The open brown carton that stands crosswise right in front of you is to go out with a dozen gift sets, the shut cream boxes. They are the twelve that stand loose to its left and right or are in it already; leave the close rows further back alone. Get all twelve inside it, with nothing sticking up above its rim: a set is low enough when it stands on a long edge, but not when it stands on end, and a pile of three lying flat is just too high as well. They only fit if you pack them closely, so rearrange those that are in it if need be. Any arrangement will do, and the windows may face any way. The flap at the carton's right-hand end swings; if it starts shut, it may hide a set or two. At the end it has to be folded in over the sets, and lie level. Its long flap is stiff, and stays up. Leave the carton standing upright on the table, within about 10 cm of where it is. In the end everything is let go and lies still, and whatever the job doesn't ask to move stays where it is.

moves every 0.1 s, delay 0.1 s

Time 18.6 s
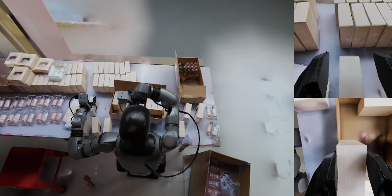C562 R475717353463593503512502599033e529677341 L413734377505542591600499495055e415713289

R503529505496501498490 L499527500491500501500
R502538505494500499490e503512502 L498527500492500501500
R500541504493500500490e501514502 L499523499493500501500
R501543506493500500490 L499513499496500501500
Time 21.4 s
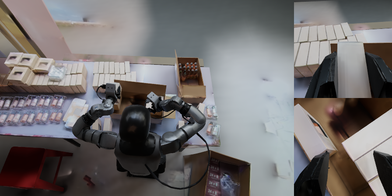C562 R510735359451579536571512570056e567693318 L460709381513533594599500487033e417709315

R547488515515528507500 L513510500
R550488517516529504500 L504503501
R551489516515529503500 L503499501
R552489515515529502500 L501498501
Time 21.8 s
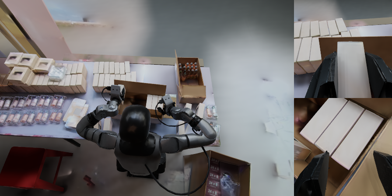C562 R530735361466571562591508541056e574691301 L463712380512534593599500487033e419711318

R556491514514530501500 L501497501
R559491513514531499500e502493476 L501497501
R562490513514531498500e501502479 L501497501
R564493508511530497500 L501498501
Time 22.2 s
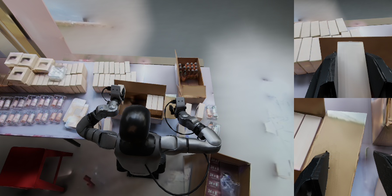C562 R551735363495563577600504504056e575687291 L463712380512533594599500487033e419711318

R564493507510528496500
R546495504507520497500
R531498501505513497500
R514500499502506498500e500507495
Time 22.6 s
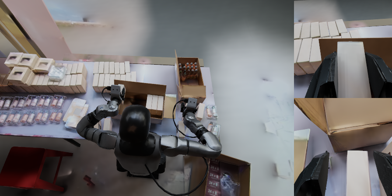C562 R568732364518555581597501477056e575689287 L463712380512533594599500487033e419711318

R507502498500503498500e500506496
R502502498
R501502498
R501502497
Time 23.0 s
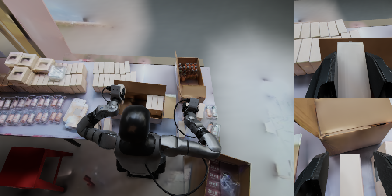C562 R570732364521554581597501474056e575690286 L463712380512533594599500487033e419711318

R501503497
R500502498
hold
hold
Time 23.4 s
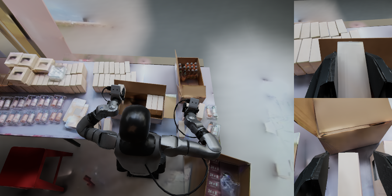C562 R570733364522555581597500474056e575690286 L463712380512533594599500487033e420711318

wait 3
R500505500498500501500 L500504501499500501490
R500509500496499501500 L500508502498500501490
R501518500493500502500 L501518504496500502490
R502528498489501503500 L502527505494500503490
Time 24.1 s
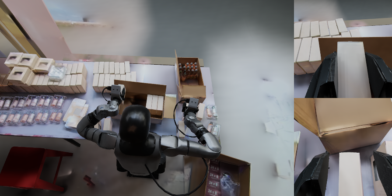C562 R570734365521557580597499476056e575691288 L463714381512534593599500487033e420713318

R501526498490501503500 L503536505493500505490
R502526495490501502500 L503541505492499506490
R501515496494501502500 L504543505493500507490
R500508497497500501500e499509498 L504544504493500508490
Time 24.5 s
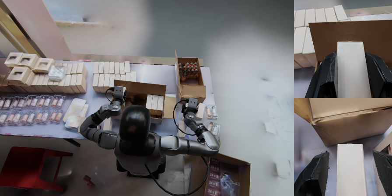C562 R570742364520565574597499475056e575694289 L465726383510542590599504488033e423717319

R500502498499500501460e499507497 L502542503494500507490
R501498501500500500460 L501538503494500506490
R501495503501500500460 L499529503496500505490
R500497502501500500468 L497521504498500503490
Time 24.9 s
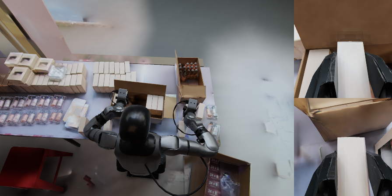C562 R570743363519566572597499475033e575696289 L466739385506548587599511487033e426721318

R500493502501501501468 L497513502
R500488502501501501468 L498507501
R499476505499499501490 L500502500
R498468507498497502490 L500502499
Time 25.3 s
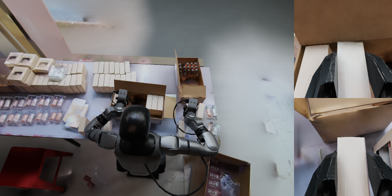C562 R570740364519567572597498475033e575693290 L465742386505548587599512488033e426722318

R496461510496494503490e500481506 L501501498
R493459512496492505490e500491508 L501501498
R491461509496490504490 L501495498499500500514
R489464505497488503490 L501490498499500500508
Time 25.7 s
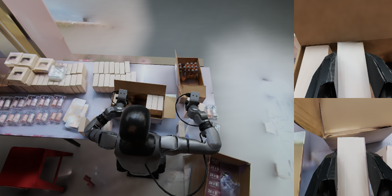C562 R569726368511570571599500485033e575689293 L464742385505549587599512488034e426721318

R481465498498483502490 L496482491499501499506
R474464494499478502490e499496507 L491477483499500498500
R463467487501472502490 L484479470500501496500e480490473
R456469484503468502490 L482483461501501493500
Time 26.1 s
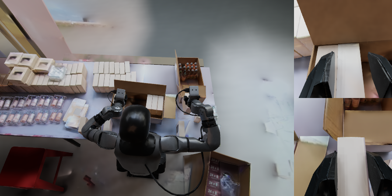C562 R560715367492571570600502510033e575690296 L461736380505550586599511488041e422718313

R449475482505466502490 L480484462505502493509
R449480480506466502490 L485482468509503493509
R446487479505465502490 L487483473512502495506
R446493479504465502490e499498505 L487482476514502496500
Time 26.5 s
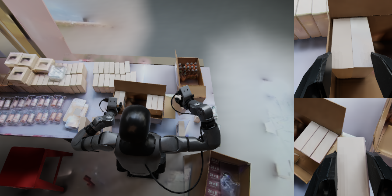C562 R541707361460566564586503551033e575689297 L453736366509549587599503488049e416713294

R446499481503465500490e498494509 L486486473515501497500
R446505481501465500490 L484488469515501497500
R446508482500464500490 L484489463516498498500
R449516482498465500490 L485490458515497500500
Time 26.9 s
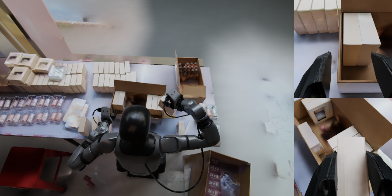C562 R521706355437564544556499583033e574689303 L446735354509536593600498491049e421708271

R454521484497466499490 L490495455512495501500e542471448
R459524486497468498490 L494501454508495502500
R471520491498476498490 L500501467505496500500
R481515494499483498490 L503501478502498500500
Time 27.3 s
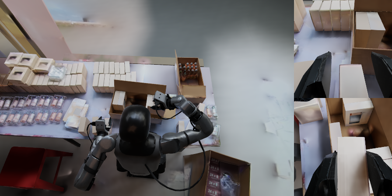C562 R506713351425565515520500598033e571692313 L440734339500525597600501500049e433701255

R492507498500492499490 L505501490
R496502500500496500490 L503503493
R498499501 L503503496498499498500
R498498501 L502503496498499498500
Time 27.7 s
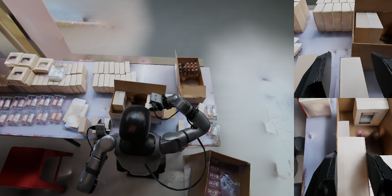C562 R504715350426567509513501599033e569694316 L441734338500524597600502499049e436699253

R497497501 L502503496498499498500
R498497501 L502502496498500498500
R499498501 L502502497
hold
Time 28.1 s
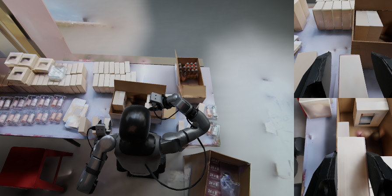C562 R504715350425566509513501599033e569694317 L441735337500525597600501500049e436699252

hold
hold
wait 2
L500504497498500500500
R500501500 L500508494496500500500
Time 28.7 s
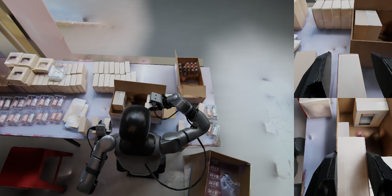C562 R504715351425566509513501599033e569694317 L441735337500526597600500500049e436699252

R502505500 L500516492494500500500
R503509500501500499490 L499523491492500500500
R502514500 L499523493492500500500
R502517500 L500519496493500501500
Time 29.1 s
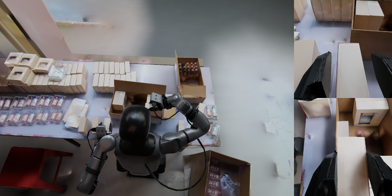C562 R504717351425566510513500599033e569695316 L441740334500533595600499500049e437698252

R500523499 L500511498496501501500
R499526499 L500506499
R498533498 L500503499499500501460
R499537498 L500501500499500501460
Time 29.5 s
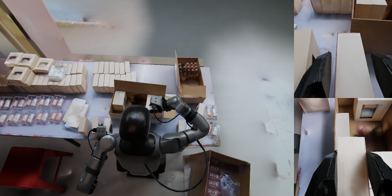C562 R504726350426566509513501599033e569700314 L441743334500535594600499500037e436699253

R500536498 L500501500499500501463e493497503
R500533499 L500500500499500501467e492497503
R500525499 L499495499500500500467
R500519499 L499490498500500499467
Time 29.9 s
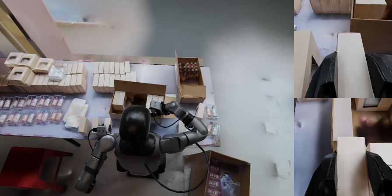C562 R504738350426566510514501599033e569705311 L441743334501536593600500499033e435696253

R500511499 L496477496503502499490
R499507498 L493465494506505499490
R499503498 L489453493512508497490
R499501497 L488447492516511496490
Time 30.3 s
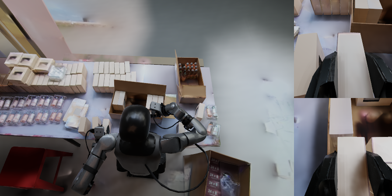C562 R505741351426566510514500599033e568706311 L440735330507535593600498494033e434688253

R499500497 L491444499522513495490
R499500497 L496444505526514494490
R499494497499499500514 L508450518527513493490
R499489497499499500508 L515456527526510492490
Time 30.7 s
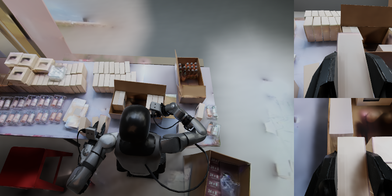C562 R505740351426567511513499599034e568706310 L440717331525508596597492476033e432684255

R503482498499504501506e503496496 L525466536522508493490
R507480498499509501500e506496491 L530474541518506493490
R516483501500521502500 L533485541510504495490
R523486503500529503500 L534491541505503497490
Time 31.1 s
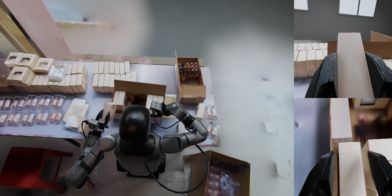C562 R507735351427566519524499597041e570705306 L450706345533481592593490465033e424698263

R528490502501533505509 L533496539500501500490e475535546
R529490504503534505509 L532498538497500501490e477530554
R530491503505533505506 L528501535493499503490
R531490503506532506500 L524503533490497503490
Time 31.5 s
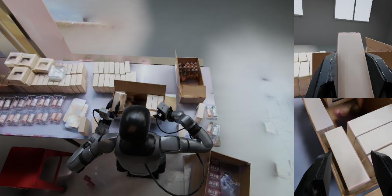C562 R518734350438562547562502579049e572705292 L462703359535481592592490463033e417710280

R534492502508532506500 L519507529487496505490
R537492502510532507500 L517509525486495506490
R542494499512532506500 L513513522484494507490
R547495497514533504500 L511513520484494507490e505501549
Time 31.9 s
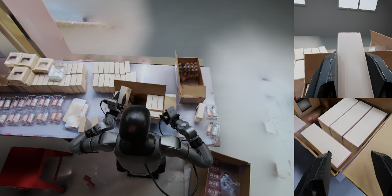C562 R531733348458553574588504548050e567708273 L469705369531496595595492469033e415712300

R550497492515533502500 L507519519480492508490e511505546
R551499488515533500500 L504521519479490510490
R546501485513529499500e462499463 L499524517478489511490
R539504484510524498500e468498474 L496524515479489510490
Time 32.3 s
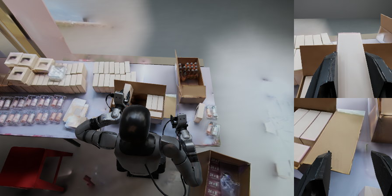C562 R549733344493537592600501507050e554711257 L473710374521520596598495479033e419713316

R523503489506515499500 L494516511486492507490
R511503493503508500500 L495507507493494504490
R501503495 L494499505499496502490
R499504495 L496493505502498500490
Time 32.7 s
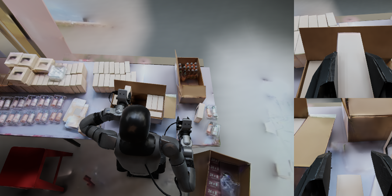C562 R556733342507531595600499493050e547711253 L472717376514536592599500485033e423712322

R497504496 L496491506503498500490
R496503497 L496490506503498500490
R496503497 L497489506504498500490
R496503497 L497492504503498500490
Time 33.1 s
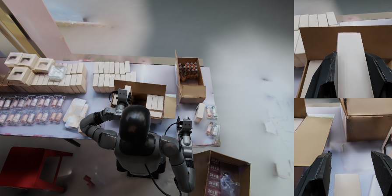C562 R557734341507531595600499493050e547711252 L472716376513535593599500486033e423712323

R496503497 L498494503
R498502498 L498495502
L500497501
hold
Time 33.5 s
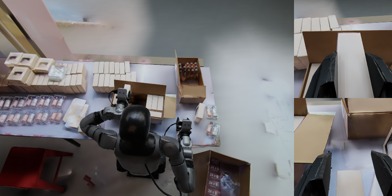C562 R556734341507532595600500493050e547711252 L471715377512533594599500487033e423712323

hold
hold
hold
R499504497497500500500 L501504500
R499507495494500500500 L501508501
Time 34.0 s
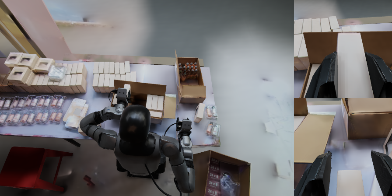C562 R556735341506533594600500493050e547710252 L471715377511533594599500488033e423713323

R499515493488500500500 L502520501499501502490
R500521492484500501500 L503528501499501503490
R501520493486500501500 L504536501499500505490
R501516496490501501500 L504539501499500506490
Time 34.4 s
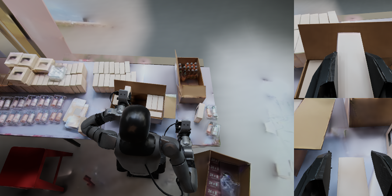C562 R555741338505548588600500495050e550708252 L472723378511534593599503487033e424717321

R501507499495501500500e510496505 L505540500500500506490
R501503500e509494503 L504539500500500507490
R500500500499500501460 L502531501500501505490
R501499501501501501460 L499525502500501504490
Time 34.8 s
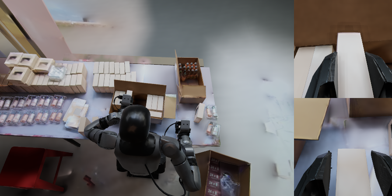C562 R555742338505552586600499494037e553707253 L473737378508536593599511488033e426722317

R501499500500501501464 L497516502
R502499500500501500468 L497510502
R502493501500501500468 L498504501
R501488501501500500468e509488501 L499502500
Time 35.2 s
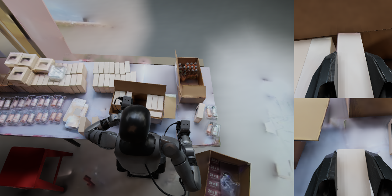C562 R555742338506552585600500493033e554706254 L472741379508536593598512487033e427723316

R503476507503499499490e514484504
R505465513505498499490
R509454523509496498490 L500498498500500500514
R511451526510494497490 L500496498500500500508
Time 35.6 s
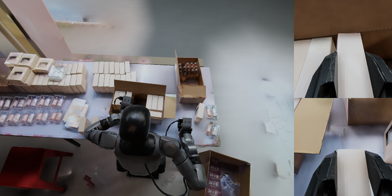C562 R557733341504549587600498497033e559701256 L472741379508536593598512487034e426723316

R508447531513491497490 L498488498499500499506
R504446532514489497490 L499481497
R494448532514485498490 L489475492495499497500e490489499
R486451531514482499490 L481474487492497495500e484483494
